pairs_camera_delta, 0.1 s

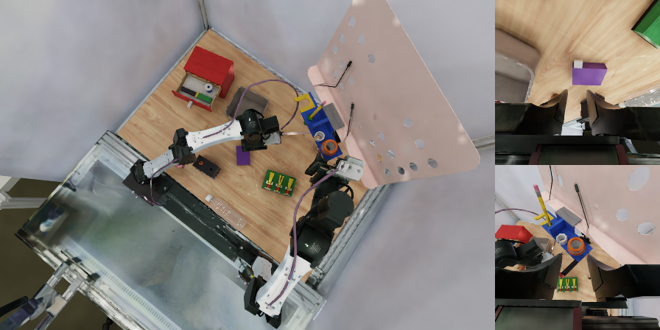R 232 -19 667, 32 -86 39, 94 34 -4, 53. L -5 -89 1017, 7 17 98, 11 98 -18, 39. Camera 1087, 1 -15 -99

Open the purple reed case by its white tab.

R: rotation rx=+0.2 ry=+0.0 rz=+0.0 grip=-1 | L: position x=+21 y=+3 z=+5 rotation rx=+1.5 ry=+4.0 rz=+1.9 grip=-1
